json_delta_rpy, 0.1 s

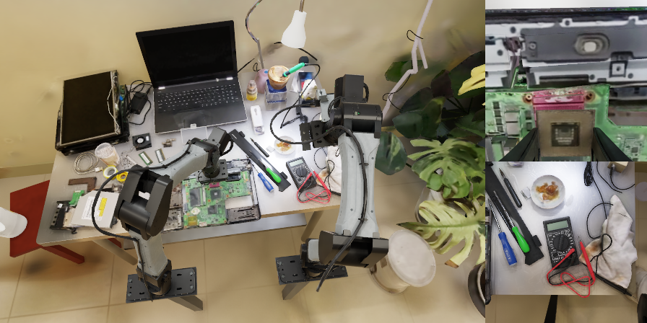R 273 -269 318, 46 0 -89, 3 -100 1, 98. L 324 47 56, 18 -1 -98, 2 -100 2, 34. Camera -165 -22 972, 51 -3 -86, -11 -99 -2

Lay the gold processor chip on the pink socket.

{"left": {"position": {"x": -0.5, "y": -0.4, "z": -0.8}, "rotation": {"roll": 0.1, "pitch": 0.1, "yaw": -0.1}, "grip": 0.28}}
